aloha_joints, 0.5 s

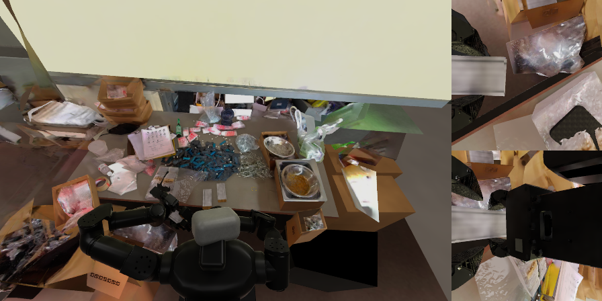R joints -44 -12 76 -120 -69 44 -49, 310 249 152, 48 71 -52, 83 -56 0, 73. L joints -96 73 -118 -142 154 -42 80, 339 292 110, 13 20 -97, 83 -56 0, 57. Camera -102 -27 1261, 64 -2 -77, 0 -100 2
[-1.684, 1.275, -2.062, -2.483, 2.696, -0.727, 1.401, 0.61, -0.772, -0.214, 1.326, -2.099, -1.208, 0.776, -0.857, 0.78]

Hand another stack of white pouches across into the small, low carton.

[-1.544, 1.387, -2.040, -2.247, 2.718, -0.500, 1.233, 0.47, -0.772, -0.214, 1.326, -2.099, -1.208, 0.776, -0.857, 0.79]
